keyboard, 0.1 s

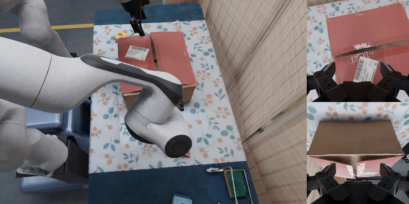R 29 719 372, -10 67 73, -99 0 -13, 85. L -41 632 672, 31 95 2, -6 4 -100, 85. Camera 971, 0 89 45, 100 0 0

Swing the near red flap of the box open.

R> d1 f2 w2 i1 L> d2 s1 q1
